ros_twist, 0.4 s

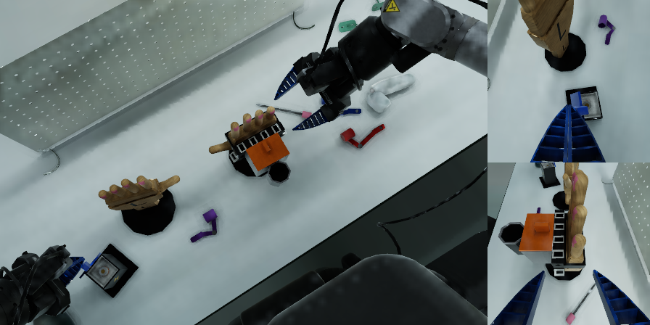R 381 -217 173, 4 74 -68, 100 -3 3, 67. L 346 290 140, 13 -55 -83, -97 -23 0, 0. Camera 189 9 1055, 17 -10 -98, -53 -85 0

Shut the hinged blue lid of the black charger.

right_twist: {linear: {x: 0.000, y: 0.000, z: 0.000}, angular: {x: 0.00, y: 0.00, z: 0.00}}
right_gripper: {position: 0.068}
left_twist: {linear: {x: -0.092, y: -0.034, z: -0.031}, angular: {x: 0.00, y: 0.01, z: -0.01}}
left_gripper: {position: 0.000}
